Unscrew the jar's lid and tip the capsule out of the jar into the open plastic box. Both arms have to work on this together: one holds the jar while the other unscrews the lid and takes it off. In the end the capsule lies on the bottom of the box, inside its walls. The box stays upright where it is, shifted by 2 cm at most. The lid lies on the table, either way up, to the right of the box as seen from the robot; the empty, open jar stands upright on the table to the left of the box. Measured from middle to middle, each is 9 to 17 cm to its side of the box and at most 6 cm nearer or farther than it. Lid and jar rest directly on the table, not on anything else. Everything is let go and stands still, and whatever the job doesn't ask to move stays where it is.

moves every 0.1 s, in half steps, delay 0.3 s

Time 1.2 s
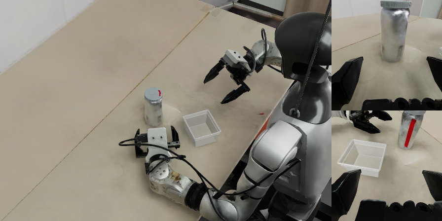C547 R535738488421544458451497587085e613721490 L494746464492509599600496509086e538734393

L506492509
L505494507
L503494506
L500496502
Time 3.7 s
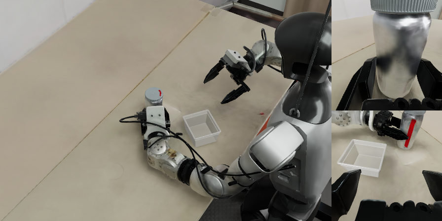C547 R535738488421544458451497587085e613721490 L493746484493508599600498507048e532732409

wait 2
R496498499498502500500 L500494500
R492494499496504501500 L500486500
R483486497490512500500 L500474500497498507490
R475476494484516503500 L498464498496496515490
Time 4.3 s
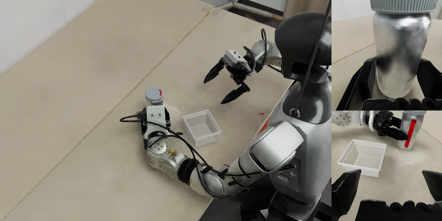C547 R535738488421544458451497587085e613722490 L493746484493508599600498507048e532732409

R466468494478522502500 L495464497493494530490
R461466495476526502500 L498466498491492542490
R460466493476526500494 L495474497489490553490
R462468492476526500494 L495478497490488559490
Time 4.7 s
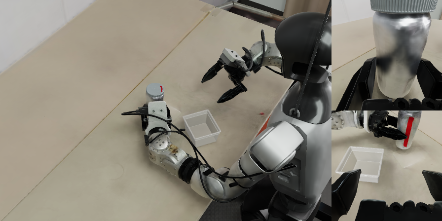C547 R532736488418542461458503591085e611723490 L494742484491509599600503509048e533732407

R462470494476526500494 L498478498490488561490
R462470492476526500500 L497476496490488563490
R462468494476528500500 L497478496488488563490
R464468492476526500500 L495478495488486563490
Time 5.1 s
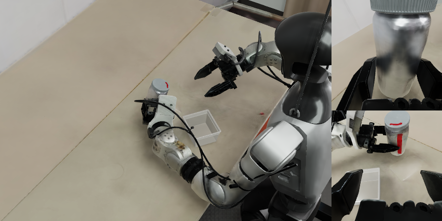C547 R524730487412536469473516595079e604726488 L493738484482512598594533513048e533733404

R466472492478522500500 L495480497490488559490
R470476493482520499500 L495482495491488552490
R481486493487514498500 L495490497492492538490
R486490490491508497500 L495492495494494525490
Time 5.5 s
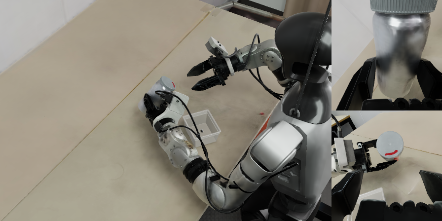C547 R517725486407531480490531595077e594729484 L493735484472510595574565515048e533733402

R492494491 L493496495496496513490
R494492489e497496505 L493496495499496506490
R498494488e505496507 L493500495
R496494487500494502500 L493500495
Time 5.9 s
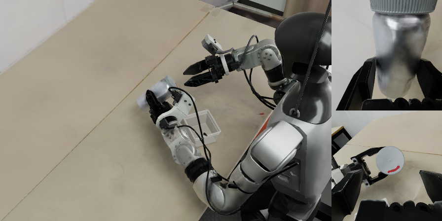C547 R514723487406531487500539592077e587730480 L494733484467508594559580514048e533733400

R495496485500494502500 L493500495
R496498489 L495500497
R498498490 L495500497
R499498492 L495500497
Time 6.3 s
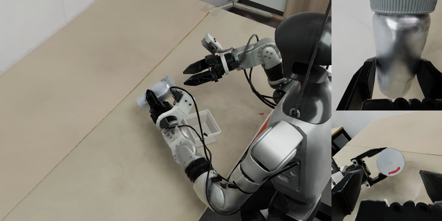C547 R514722487406531488501539592077e587730481 L494733484466508594557581514048e533733400

R499498496 L496498499
hold
hold
hold
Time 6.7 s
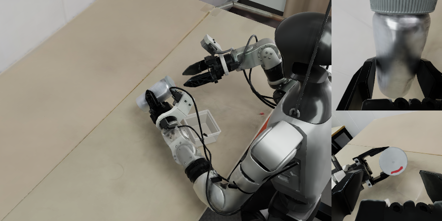C547 R513722485406531486499539592077e587730481 L493733483466507594557581514048e533733400

R494504501
R488506500
R474514502500500500495
R464520504500502498495
R460520501502502500493
R462518500502502500495
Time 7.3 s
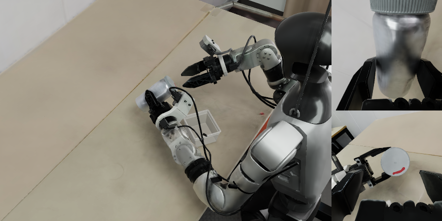C547 R512722485406530485498539592076e587729481 L493733483465507594557581515048e533733400

R471512499502500500495
R480506499
R490502500500500500460
R494500501500502500460
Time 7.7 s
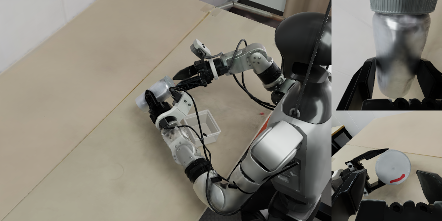C547 R506725485406531486498539592068e585729481 L493733483465507594557581515048e533733400

R496500503500502500460
R498498500500500500460
R498498502500500500460
R498498502500500500460
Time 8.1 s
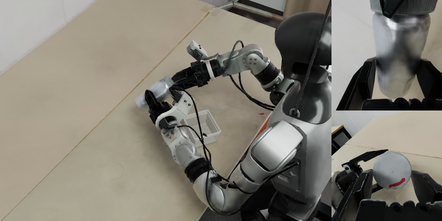C547 R504726485406531486499539592049e584729481 L493733483465508594557581515048e533733400

hold
hold
hold
hold
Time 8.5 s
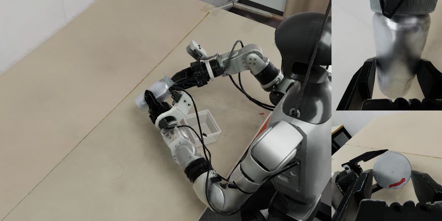C547 R504726485406531486499539592049e584728481 L493733483465508593557581515048e533733400

R500498500509494505490
R500498500517488507490
R498500502539474512490
R498500500554462517490 L502504500
R498500498566452521490 L502504500
R498500502571450524490
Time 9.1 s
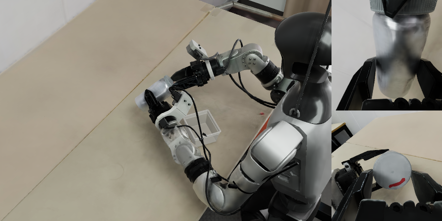C547 R504726485406530482493532594049e585727483 L493733483465507593556581515048e533733400

R498500502573448524490
R498500502573448524490
R500498502573448526490
R501498504573448526490
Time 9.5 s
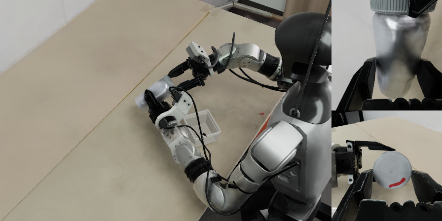C547 R504726485410529467464494593049e589722491 L492733483465507593556581515048e533733400

R503496506573448526490
R503496506573448526490
R505492505569450525490
R507492507567452523490
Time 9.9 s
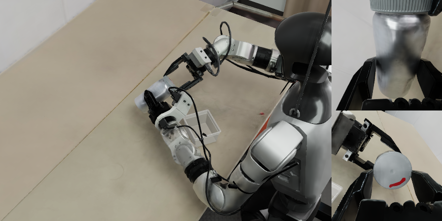C547 R504726485419534452441452565049e586716495 L492733483464507593557581515048e533733400

R514486510548464518490
R520484511533476515490
R518480511514488510490
R514480508507494507490 L496498499
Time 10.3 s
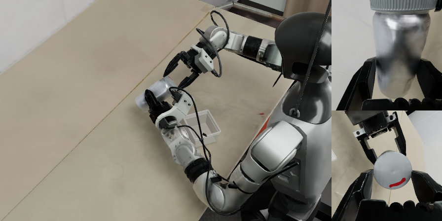C547 R504725485430547446436426519049e580710497 L493733483465507594556581515048e533733400

R507484507 L494496499
R503484506 L496496499
R501486504496504503490 L496494499
R499488506494504503490 L498496498
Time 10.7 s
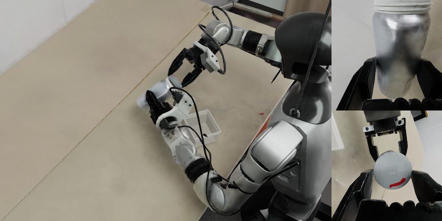C547 R507724486433550445438422504049e579707498 L493734483466508594557581513048e533733400

R499488508494504503490 L498496498
R499490508494504503490 L498496500
R499490504
R499494504
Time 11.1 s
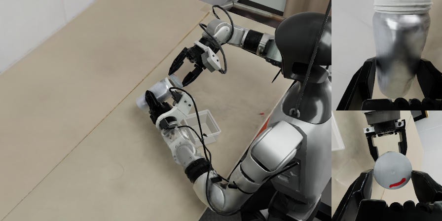C547 R508723486433550445438422504049e580707498 L493733483466508594557581514048e533733400

hold
hold
hold
hold
